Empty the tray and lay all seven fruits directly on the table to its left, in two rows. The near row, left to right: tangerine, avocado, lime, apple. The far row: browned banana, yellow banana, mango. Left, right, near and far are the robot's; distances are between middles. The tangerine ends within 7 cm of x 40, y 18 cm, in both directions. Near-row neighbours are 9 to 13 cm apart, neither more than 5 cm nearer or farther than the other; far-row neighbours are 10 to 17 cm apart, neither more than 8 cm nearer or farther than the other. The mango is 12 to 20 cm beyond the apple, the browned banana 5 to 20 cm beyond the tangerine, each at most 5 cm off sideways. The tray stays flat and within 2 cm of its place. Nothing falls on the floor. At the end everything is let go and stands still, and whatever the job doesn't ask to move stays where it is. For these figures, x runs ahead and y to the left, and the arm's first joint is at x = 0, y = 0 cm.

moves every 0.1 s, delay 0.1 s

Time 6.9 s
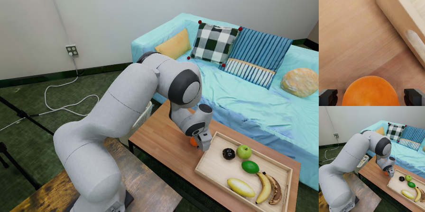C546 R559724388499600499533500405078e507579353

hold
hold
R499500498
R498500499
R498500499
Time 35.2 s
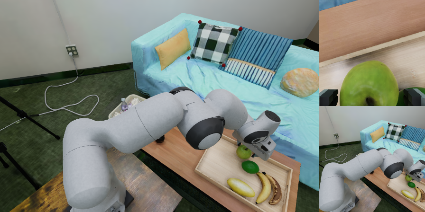C546 R623712367499600500563501422077e527601333

R500506500
R500503500
hold
hold
R500498501
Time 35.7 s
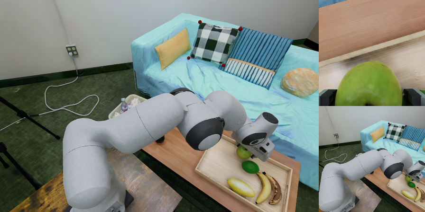C546 R623714367500600500563500422077e527602333

hold
hold
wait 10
R499500500500500500495
R499500500500500500495
R499500499499500500494
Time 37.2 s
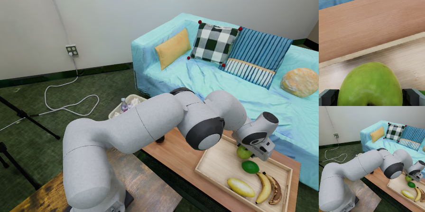C546 R623714367500600500563500422073e527601333

R499501499499500500495
R500501499499500500495
R500500499499500500507
hold
hold
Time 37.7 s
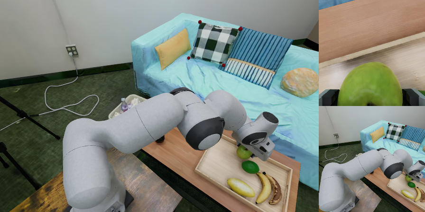C546 R623714367500600500563500422073e527601333

hold
R500493499
R500485499
R487469498
R474454496500501501500
R447453492500504501500
R424457488500508500500
